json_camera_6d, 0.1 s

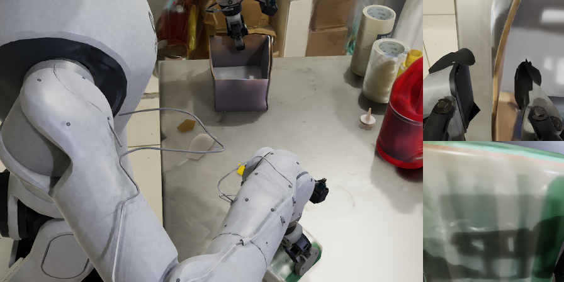R 145 218 1025, 15 61 77, 72 47 -51, 117. L 80 -282 1472, 22 65 73, 10 73 -68, 31. Camera 874, 0 -74 -68
{"right": {"position": [0.145, 0.218, 1.025], "rotation": [0.679, -0.634, 0.371, 0.718, 0.469, -0.513], "gripper": 0.117}, "left": {"position": [0.080, -0.282, 1.472], "rotation": [0.970, -0.220, -0.100, 0.095, 0.731, -0.676], "gripper": 0.031}}

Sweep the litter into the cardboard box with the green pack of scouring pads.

{"right": {"position": [0.143, 0.220, 1.026], "rotation": [0.680, -0.633, 0.371, 0.718, 0.471, -0.512], "gripper": 0.105}, "left": {"position": [0.066, -0.279, 1.474], "rotation": [0.907, -0.341, -0.246, 0.095, 0.735, -0.671], "gripper": 0.031}}
